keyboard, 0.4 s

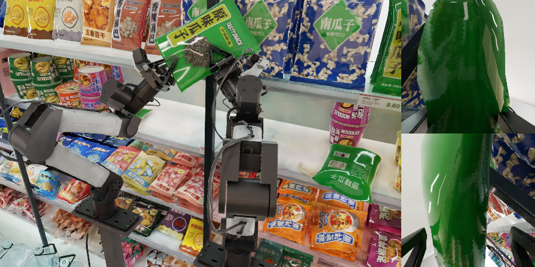R 46 228 855, -41 -52 75, 30 70 65, 91. L -67 235 866, 73 -68 11, -24 -40 -88, 46. Camera 605, 0 47 88, 100 0 0

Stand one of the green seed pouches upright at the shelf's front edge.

R> x1 L> x40
